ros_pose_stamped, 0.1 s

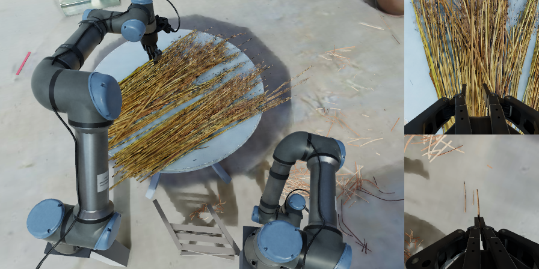R 263 -538 -493, 1 0 -100, -75 -66 0, 3. L 747 167 159, 0 0 -100, -69 -72 0, 30. Camera -173 -137 1090, 51 4 -86, 9 -100 0
right_pose: {position: {x: 0.2629, y: -0.5381, z: -0.4930}, orientation: {x: -0.911, y: 0.413, z: -0.003, w: 0.001}}
right_gripper: {position: 0.0031}
left_pose: {position: {x: 0.7465, y: 0.1673, z: 0.1591}, orientation: {x: 0.928, y: -0.374, z: 0.001, w: 0.002}}
left_gripper: {position: 0.0302}

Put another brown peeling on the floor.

right_pose: {position: {x: 0.2520, y: -0.5533, z: -0.5632}, orientation: {x: -0.907, y: 0.421, z: 0.000, w: 0.000}}
right_gripper: {position: 0.0002}
left_pose: {position: {x: 0.7465, y: 0.1672, z: 0.1592}, orientation: {x: 0.928, y: -0.373, z: 0.001, w: 0.002}}
